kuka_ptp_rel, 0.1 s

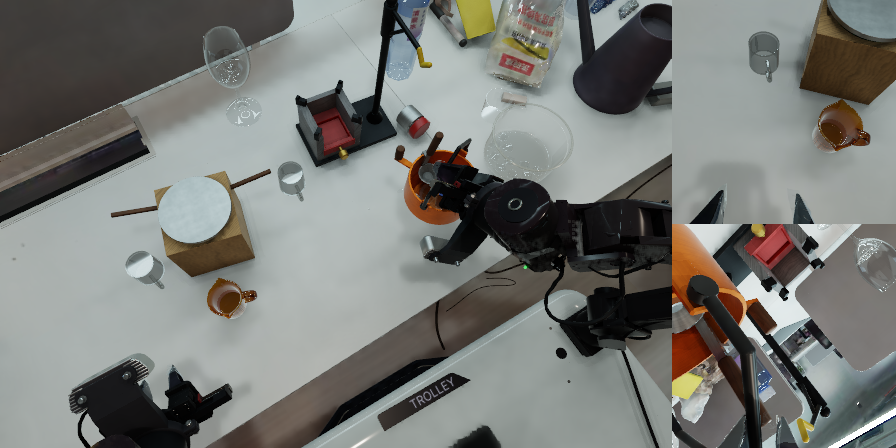R joints 51 64 55 -27 45 -111, 297 -152 241, 88 0 -48, 33 73 60, 6. L joints 2 37 47 -48 5 0, 235 307 205, 76 -4 -65, -1 -100 4, 31. Camera 117 126 771, 32 -18 -93, -48 -87 1

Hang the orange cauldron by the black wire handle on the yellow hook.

R: PTP_REL {A1 -2.20, A2 4.82, A3 5.38, A4 -2.54, A5 1.63, A6 2.67}
R: GRIP(0.0)
L: PTP_REL {A1 -0.02, A2 0.07, A3 0.04, A4 -0.01, A5 -0.03, A6 -0.08}
L: GRIP(31.6)
